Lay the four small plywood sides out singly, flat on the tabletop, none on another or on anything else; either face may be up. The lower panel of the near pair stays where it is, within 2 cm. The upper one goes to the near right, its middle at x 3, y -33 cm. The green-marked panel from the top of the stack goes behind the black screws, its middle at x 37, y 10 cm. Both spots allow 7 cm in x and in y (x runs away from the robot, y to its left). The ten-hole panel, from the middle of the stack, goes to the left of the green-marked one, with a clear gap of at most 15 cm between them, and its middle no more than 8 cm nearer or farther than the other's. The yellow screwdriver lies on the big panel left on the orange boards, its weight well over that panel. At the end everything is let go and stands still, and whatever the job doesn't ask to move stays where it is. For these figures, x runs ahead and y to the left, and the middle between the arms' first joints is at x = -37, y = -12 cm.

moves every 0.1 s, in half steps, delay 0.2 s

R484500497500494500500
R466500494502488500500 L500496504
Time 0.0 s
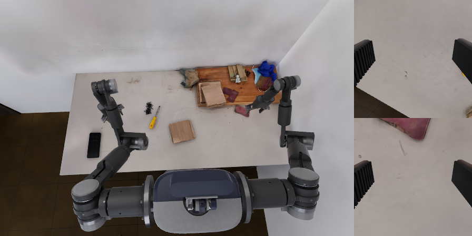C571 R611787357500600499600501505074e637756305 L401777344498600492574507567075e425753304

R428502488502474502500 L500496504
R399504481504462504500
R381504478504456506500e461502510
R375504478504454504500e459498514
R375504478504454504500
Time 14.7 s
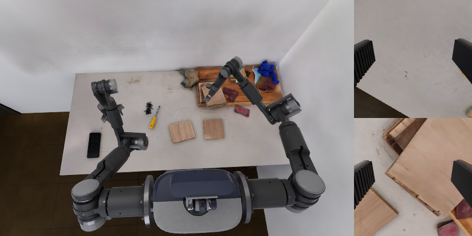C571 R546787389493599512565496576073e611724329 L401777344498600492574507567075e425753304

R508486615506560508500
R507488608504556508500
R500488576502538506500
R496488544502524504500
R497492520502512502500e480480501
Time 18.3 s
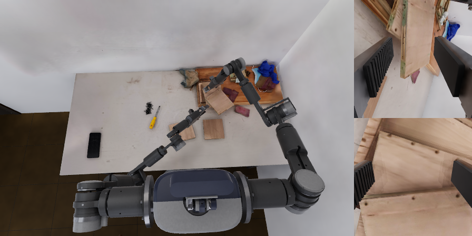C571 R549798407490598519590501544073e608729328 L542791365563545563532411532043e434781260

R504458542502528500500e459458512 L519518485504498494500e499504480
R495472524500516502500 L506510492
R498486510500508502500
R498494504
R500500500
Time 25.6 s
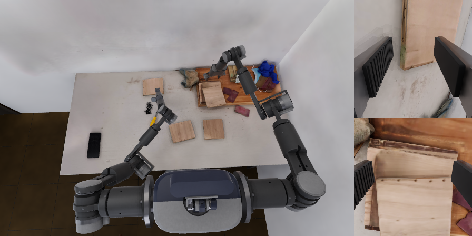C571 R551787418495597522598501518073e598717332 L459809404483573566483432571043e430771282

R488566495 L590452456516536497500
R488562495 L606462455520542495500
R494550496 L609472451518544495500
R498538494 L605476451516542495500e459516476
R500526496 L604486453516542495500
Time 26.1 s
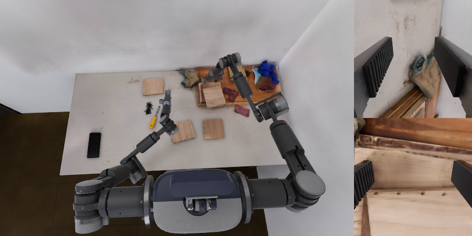C571 R549802419495597522598501518073e595722330 L485793393511563577502422563043e423775278

R500516496 L604494453518542495500
R501508486500498500500 L605508449518540495500e484520459
R503502476500496500500 L603522449516540495500e494520456
R502504466500484498500 L605534447514538495500
R498504460500474498500 L603538447514538495500
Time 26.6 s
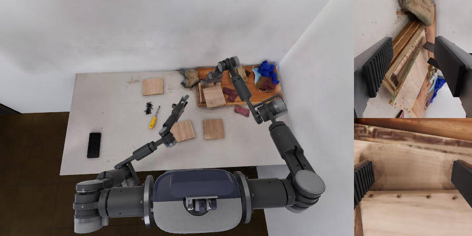C571 R548806416495597522598501520073e597726329 L516790381546546576518412543043e416779271

R498504460500474500500 L599540449514538497500
R500504464500476500500 L590536456514534497500e515506481
R500480490500488500500 L564528469510524498500e527508477
R499456514 L541518478502512496500
R501422520 L518508491
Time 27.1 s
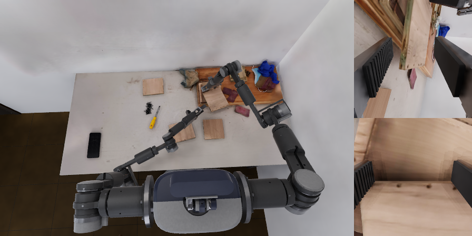C571 R547806408491597521593500538073e604732327 L538798370568536564526407525043e415780268

R505400516 L504504498
R505418514
R503446512 Le513504485
R502474506 Le511504485
R502492502
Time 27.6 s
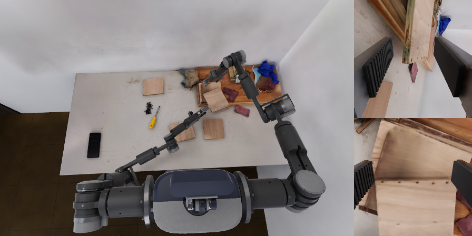C571 R548787411491597521592500538073e604723330 L542800368571535561526406523043e417781266

hold
Re492504498
Re492504498
hold
hold
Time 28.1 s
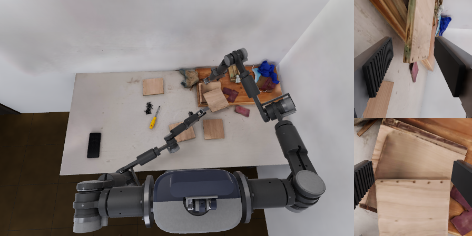C571 R549785412491597521593501538073e604722331 L542800368571535561526406523043e418781265

hold
hold
L510502506
L519506515
L533514528
L540518536
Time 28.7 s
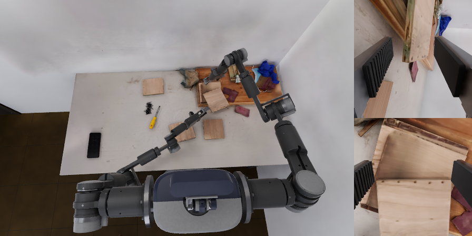C571 R549785411491597521592501538073e603723331 L543800369571535561525406524043e420781265

L538514534
L533510528
L525508521502500500460
L515504515502500500460
L508502506500500500467
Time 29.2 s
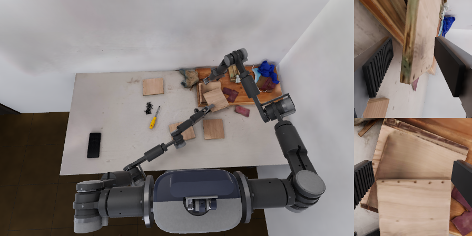C571 R549785411491597521592501538073e603723331 L552805376571535561525406523033e429778270

L502500502498500500482
L500500500498500500482
L498502500500500500483
L498476500504500494490
L500448500509500488490
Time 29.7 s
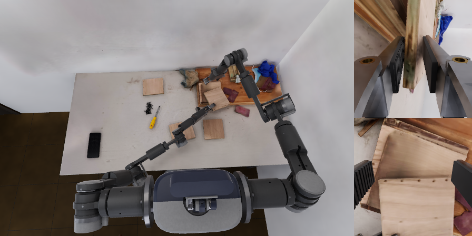C571 R549785411491597521592501538073e603723331 L554803378572533561526406521018e431778270

L500436500511498485484e505510472
L498436500511498485489e507510472
L498464498506500492490
L500488500502500498490
L500498500502500500490
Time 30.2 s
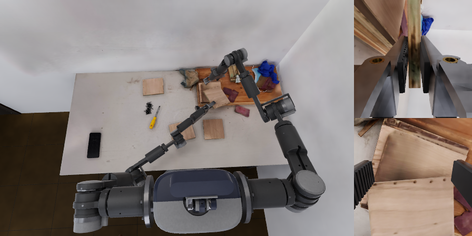C571 R549785411491597521592501538073e603723331 L553792378574522564516402516011e432779266

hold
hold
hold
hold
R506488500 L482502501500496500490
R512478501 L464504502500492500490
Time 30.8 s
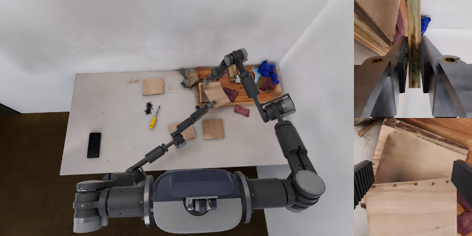C571 R549785411491597521592501538073e604723331 L553792378574522564516402515011e431780264

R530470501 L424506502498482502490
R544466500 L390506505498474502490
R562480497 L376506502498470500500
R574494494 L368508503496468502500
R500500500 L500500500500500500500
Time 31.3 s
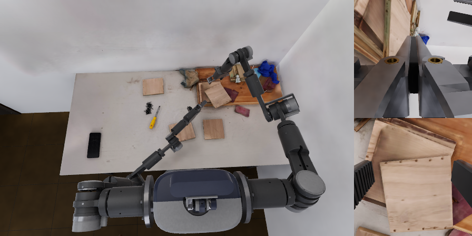C571 R555780410491597521592501539073e608722331 L535791379563522574514402516000e430783254

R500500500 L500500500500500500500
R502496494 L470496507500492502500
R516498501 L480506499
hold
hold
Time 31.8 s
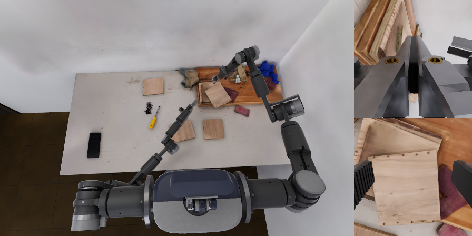C571 R561779410491597521592501538073e613723330 L524791380556523580513403519000e430784246

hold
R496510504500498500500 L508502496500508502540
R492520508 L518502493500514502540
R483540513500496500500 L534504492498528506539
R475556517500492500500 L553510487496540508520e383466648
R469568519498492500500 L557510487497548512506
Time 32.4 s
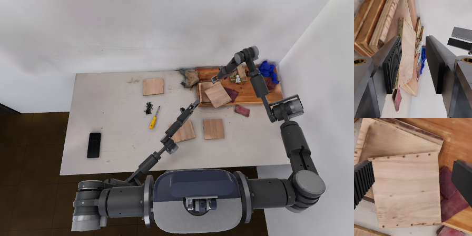C571 R559781411490597521592501539073e612723330 L528791378562524575515403519032e424783253

R467572520498492500500 L559510487497550512500
R469568517500494500500 L554510493499548512500e444386671
R473560513500494500500 L550512496499546512500e494398630
R486548503 L530518501500526506500
R494538496 L520526499498512500500e519482523
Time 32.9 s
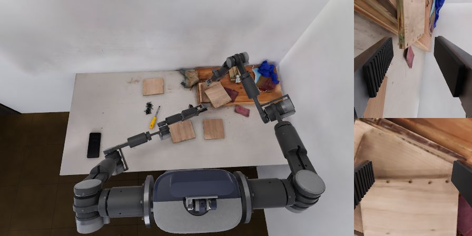C571 R553799417489597521589500546073e604725330 L545796372585533541530406515043e403766292

R500528498 L506516502
R500520496 L502504502
R505508488 Le511518483
R509502480 Le515524475
R515502477
